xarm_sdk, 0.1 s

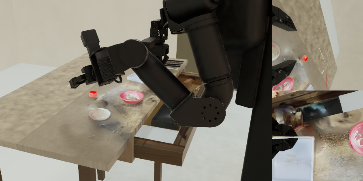R 363 -124 38, -1 0 -100, 99 15 -1, 5. L 371 308 137, 79 -33 -52, -33 -94 9, 84. Camera -451 999 542, 60 -71 -38, -76 -65 1
right.set_servo_cartesian([363.3, -123.6, 38.2, -179.6, -0.1, 98.8])
right.set_gripper_position(41)
left.set_servo_cartesian([371.3, 307.5, 137.4, 170.4, -58.2, -11.3])
left.set_gripper_position(691)

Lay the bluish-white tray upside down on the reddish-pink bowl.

right.set_servo_cartesian([368.2, -121.4, 62.8, -180.2, 0.0, 98.6])
right.set_gripper_position(0)
left.set_servo_cartesian([369.0, 292.5, 133.0, 158.3, -60.6, -2.4])
left.set_gripper_position(412)
